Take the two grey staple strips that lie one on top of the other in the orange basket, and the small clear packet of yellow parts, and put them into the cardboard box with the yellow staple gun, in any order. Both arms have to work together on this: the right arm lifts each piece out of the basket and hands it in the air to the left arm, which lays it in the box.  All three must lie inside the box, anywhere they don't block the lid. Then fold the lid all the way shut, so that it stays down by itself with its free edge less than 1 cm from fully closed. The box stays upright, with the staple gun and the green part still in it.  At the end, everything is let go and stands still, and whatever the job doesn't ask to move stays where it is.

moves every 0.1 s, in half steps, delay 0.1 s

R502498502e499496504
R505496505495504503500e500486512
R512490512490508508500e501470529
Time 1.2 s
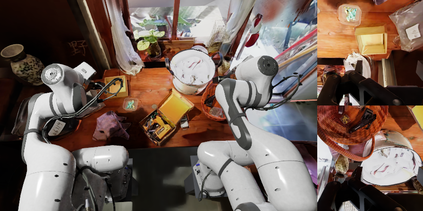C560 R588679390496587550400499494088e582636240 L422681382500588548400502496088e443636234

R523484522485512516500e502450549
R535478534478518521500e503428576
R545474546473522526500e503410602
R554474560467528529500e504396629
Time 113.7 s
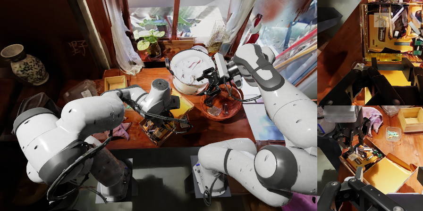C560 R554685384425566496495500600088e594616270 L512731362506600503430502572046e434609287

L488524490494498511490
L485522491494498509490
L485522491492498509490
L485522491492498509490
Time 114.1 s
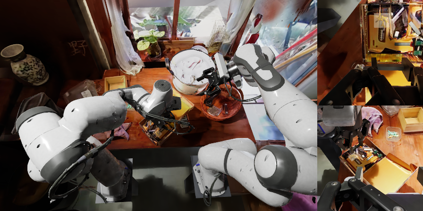C560 R554685384425566496495500600088e594616270 L513732361504600503430501572046e436609288

L485520491492498509490
L489514492495500507490
L493506495
L496498497
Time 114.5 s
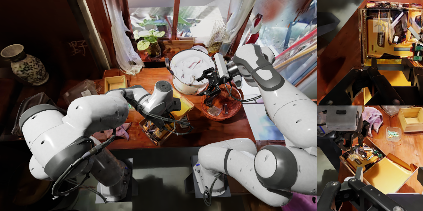C560 R554685384425566496495500600088e594616270 L511735361501600501430500571046e437609289

L498496498
L500496498
hold
hold
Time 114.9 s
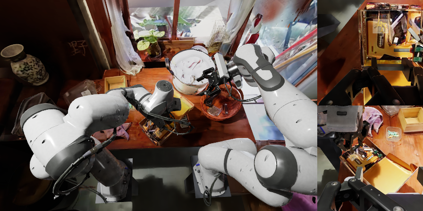C560 R554685384425566496495500600088e594616270 L511734361500600500430500572046e437609289

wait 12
L498512498
L498520498
L498546500
L502568502
L505592505
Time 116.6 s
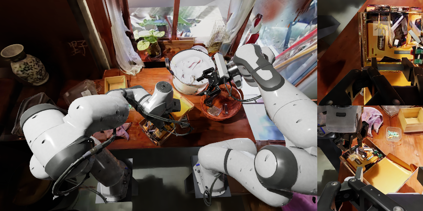C560 R554685384425566496495500600088e594616270 L510738359500600500430500572046e439609291

L507606505
L509596506
L511590506
L511576508
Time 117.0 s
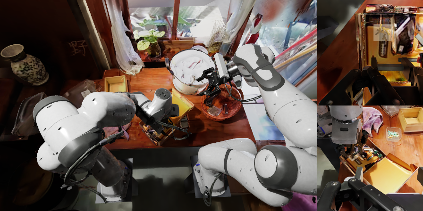C560 R554685384425566496495500600088e594616270 L510749359500600500431500572046e444609297

L511568508
L508552510
L508544510
L508538510
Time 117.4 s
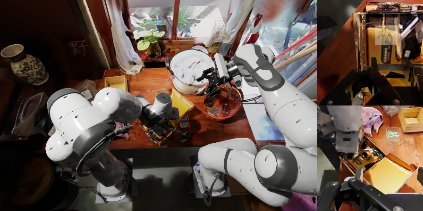C560 R554685384425566496495500600088e594616270 L510758359500600499431500572046e450610303

L508534510
L507534509
L507534509
L507532509
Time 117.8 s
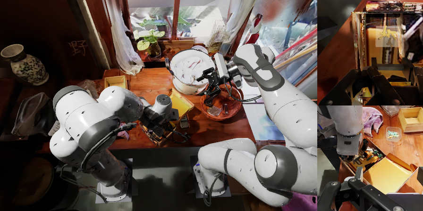C560 R554685384425566496495500600088e594616270 L510761359500600500431500572046e453610306

L507528509
L507524509
L507522509
L506518511
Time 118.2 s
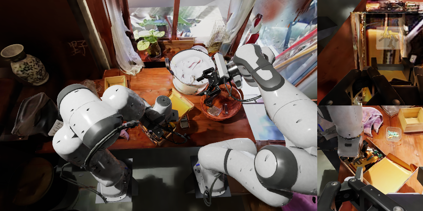C560 R554685384425566496495500600088e594616270 L510763358500600499431500572046e454611308

L506514511
L506512511
L508512512
L508512512
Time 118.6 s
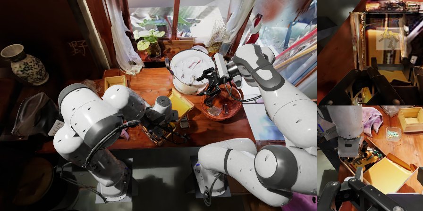C560 R554685384425566496495500600088e594616270 L510764359500600500431500572046e455611309

L507510509
L505508507
L505504505
L504500503
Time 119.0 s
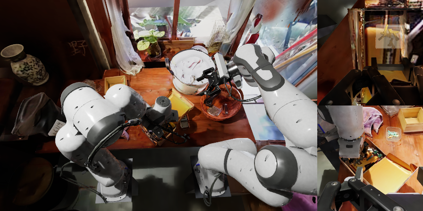C560 R554685384425566496495500600088e594616270 L511765360500600500430500572046e456612310

hold
hold
hold
hold
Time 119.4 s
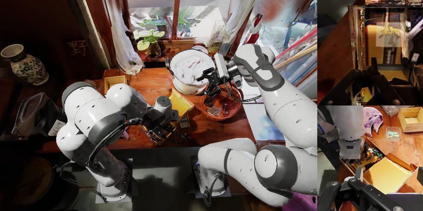C560 R554685384425566496495500600088e594616270 L511765360501600500430500572046e457612310

hold
L498498498500498500514
L498498500500498500508
L498498500500500500508
hold
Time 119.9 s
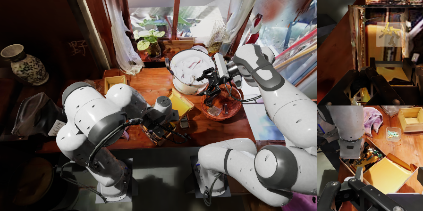C560 R554685384425566496495500600088e594616270 L511765360501600500430500571053e457612310

hold
hold
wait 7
L498488498
L498478498
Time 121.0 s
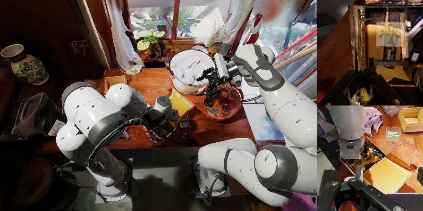C560 R554685384425566496495500600088e594616270 L511765360501600501430500571053e456612310

L496458497
L496440497498498502500
L497428506494492499500
L498420512490486498500
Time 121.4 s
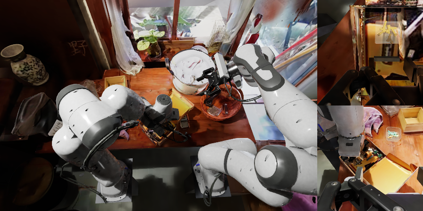C560 R554685384425566496495500600088e594616270 L511759361500600500430500571053e452610306

L502424525483476495460
L505432531475470494460
L509442540471466493460
L511450544467462492460
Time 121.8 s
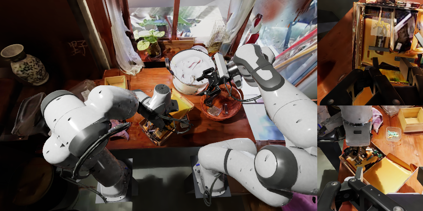C560 R554685384425566496495500600088e594616270 L510748365502600493420506560032e446609302

L514456549467460492468
L513458553465460492477
L516462558465458492487
L518464560465458492500
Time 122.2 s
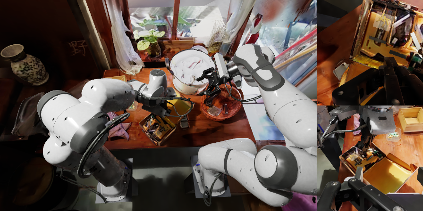C560 R554685384425566496495500600088e594616270 L509739371508597479411516542000e446609304

L520468562465456494500
L521472565465454494500
L522482573463454493500
L520490581463454493500
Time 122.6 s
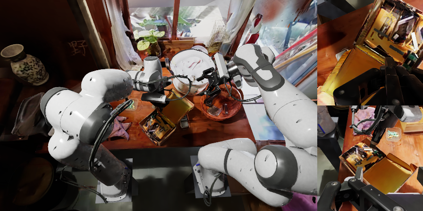C560 R554685384425566496495500600088e594616270 L509732379517593467405524520000e448611310

L518504593463454493500
L517514602465454494500
L518522609465454494500
L519526611465454494500
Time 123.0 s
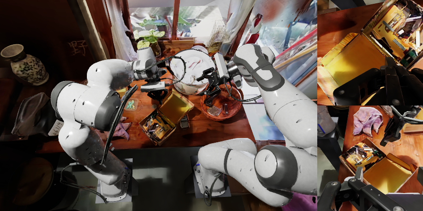C560 R554685384425566496495500600088e594616270 L508730389527587459404528498000e452613319

L519528613463456493500
L519528615463456493500e527574626
L519534613465456494500e519578625
L519536611465456492500
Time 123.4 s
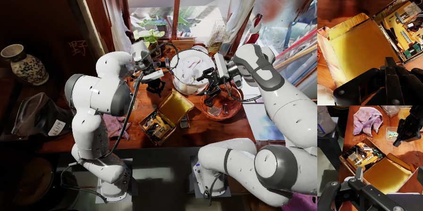C560 R554685384425566496495500600088e594616270 L508732404539579452409527470000e456621334

L522552593465456492500
L525566577467458492500
L530584552471464493500
L531590534473468491500
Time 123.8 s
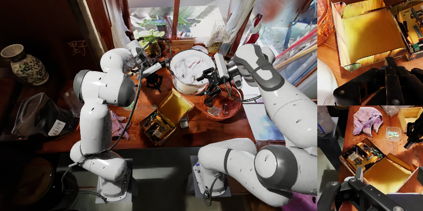C560 R554685384425566496495500600088e594616270 L508738414550571451417523449000e457629345

L531586522477474492500
L527576519481476493500
L525564521487478494500
L521554522491480494500
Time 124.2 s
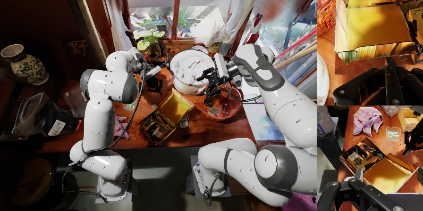C560 R554685384425566496495500600088e594616270 L510748414556565449423519440000e458634351

L519546522493482495500
L519542522493484495500
L517538521495486495500
L517540521494486497500
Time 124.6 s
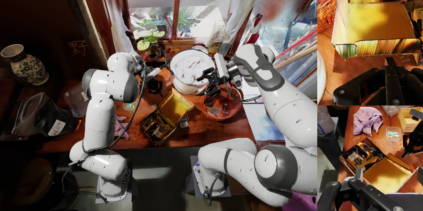C560 R554685384425566496495500600088e594616270 L510751414558563449425518436000e459637353

L517540521494486497500
L517542521494486497500
L517538521497486495500
L515534521497488495500
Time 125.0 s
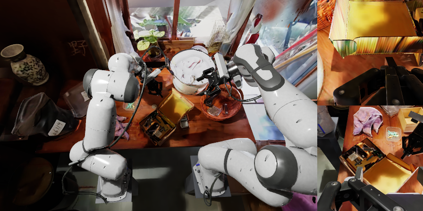C560 R554685384425566496495500600088e594616270 L511754414559563449426517434000e459638354

L515528521499488496500
L513524520499490496500
L513524520499490496500
L513524520499490496500
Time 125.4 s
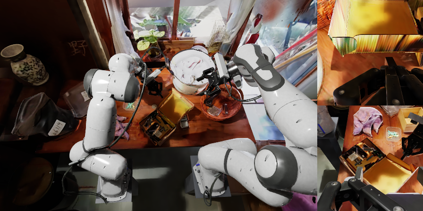C560 R554685384425566496495500600088e594616270 L511754414561562450428517433000e459639355

L509522518498492498500
L506516513
L505508509
L503500505
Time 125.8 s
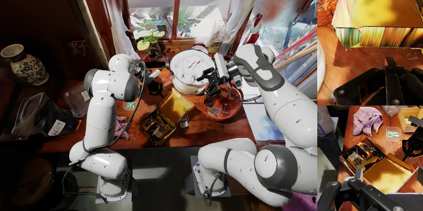C560 R554685384425566496495500600088e594616270 L512758416563561452430517431000e458640356

L502496500
L500496498
L498498498
L499498496
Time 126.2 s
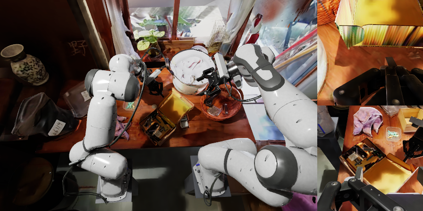C560 R554685384425566496495500600088e594616270 L513757417563561452430518431000e459641357

L499498496
L499498496
L499498496
L499498496
L499498496
L499498496
L499498496
L499498496
L499498496
L499498496
L499498496
L497498495
L496500497
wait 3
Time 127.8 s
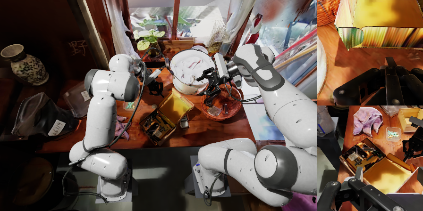C560 R554685384425566496495500600088e594616270 L513757416563561452430517431000e459641356

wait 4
L505504497
L507506495
L516516489
L523524484
L532530477
L539532474
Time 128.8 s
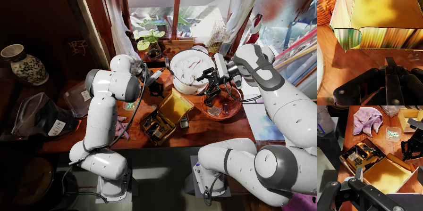C560 R554685384425566496495500600088e594616270 L514759414562562451429516431000e460641356

L540522479
L539508485
L530480493501498494500
L521454498501496494500
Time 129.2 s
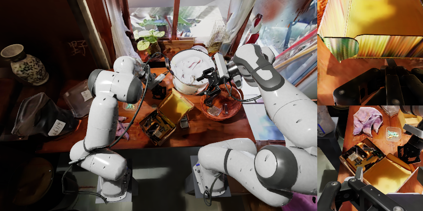C560 R554685384425566496495500600088e594616270 L519762410561562450428516432000e462640355

L509426497499496496500
L501404492496496497500
L488390478491496503500
L474388463489498506500
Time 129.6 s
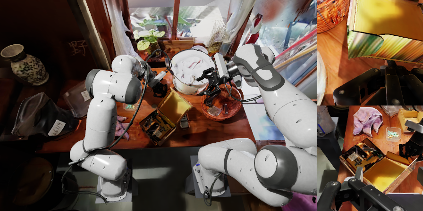C560 R554685384425566496495500600088e594616270 L520752411562562452430516431000e460635351

L456398448486500510500
L444410435486502512500
L436430426486502512500
L433444421486502512500
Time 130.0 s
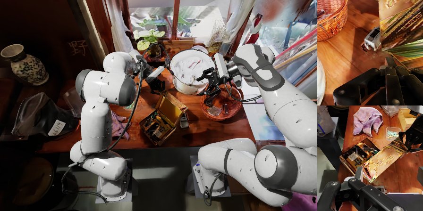C560 R554685384425566496495500600088e594616270 L513738405559562449430509430000e457627343

L449462434488502510500
L447476434490502508500
L441484431491502507500
L449490440493502505500
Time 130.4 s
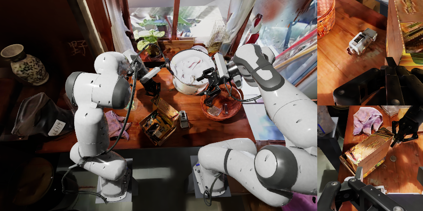C560 R554685384425566496495500600088e594616270 L505735396557563446429503429000e453622337

L446498438495506505500
L443506433499508506500
L451506445501508504500
L451518445507512505500
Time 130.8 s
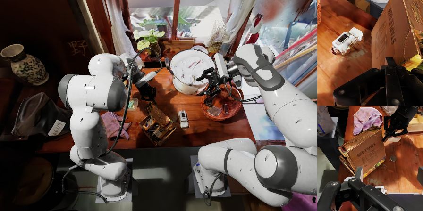C560 R554685384425566496495500600088e594616270 L498736387554563444428498430000e450619332

L449532444515518507500
L459528456515516507500
L463538455519522509500
L467548454524526514500
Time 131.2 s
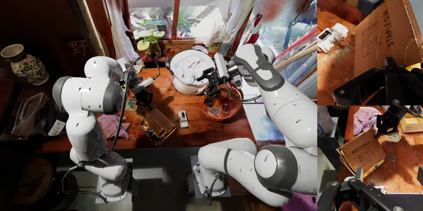C560 R554685384425566496495500600088e594616270 L491741380547568444424499435000e449616328

L471558454529532517500
L481558458530532515500
L489544468526528513500
L492536476521522508500
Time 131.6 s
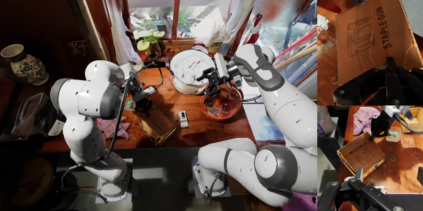C560 R554685384425566496495500600088e594616270 L488750373533578447416499445000e449615324

L493528484519520507500
L493526491515516505500
L495522493513514504500
L496518497510512502500
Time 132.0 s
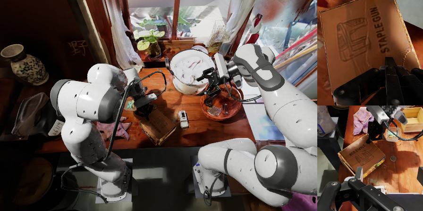C560 R554685384425566496495500600088e594616270 L487754371527583451413499450000e450614322

L496516499508510501500
L498514502506510501500
L497512504506508501500
L499512506504508501500
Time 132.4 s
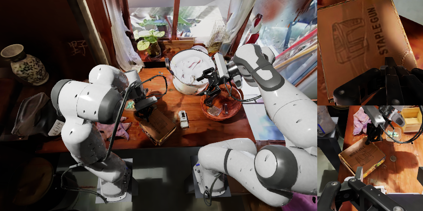C560 R554685384425566496495500600088e594616270 L487757369525584452412499452000e450614321

L501512506504508501500
L501510508502506498500
L501508508502506498500
L501508508502506498500
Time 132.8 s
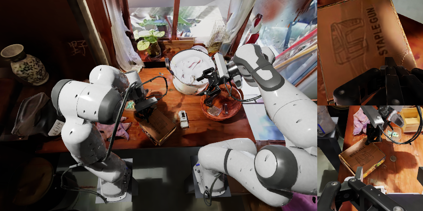C560 R554685384425566496495500600088e594616270 L487758369525585453412500453000e451614321

L501508508
L501506508
L501506508
L501504508
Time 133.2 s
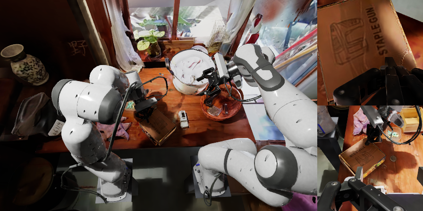C560 R554685384425566496495500600088e594616270 L487758369524585453411500454000e451614322

L501502508
L501500508
L499500508
L499498504
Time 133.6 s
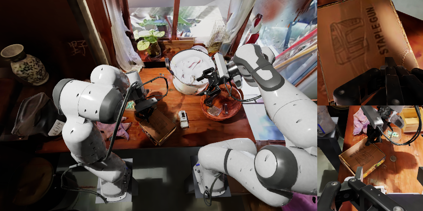C560 R554685384425566496495500600088e594616270 L487759370524585454411501455000e451614322

hold
hold
hold
hold
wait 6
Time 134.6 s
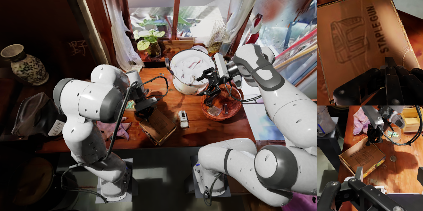C560 R554685384425565496495500600088e594616270 L487759370524585453411501455000e451614323

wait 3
L500502500
L500504500
L500508500
L500510500
L500514500
L500516500
L500518502
L500520502
L501518504
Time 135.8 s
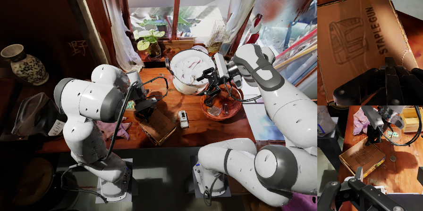C560 R554685384425565496495500600088e594616270 L487760370524585452410500455000e451615323

L500500500500500500500
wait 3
L500492500
L498486502
L493466505
L489448506
L476422510500498500540
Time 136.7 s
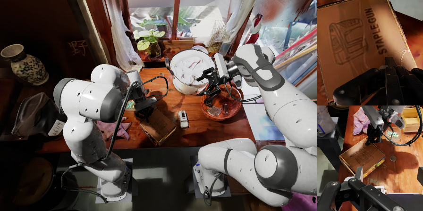C560 R554685384425565496495500600088e594616270 L487758370523584452410500457000e451614322

L467402513502496500540
L453388514502496500540
L443380514502496500540
L436378515502496500540
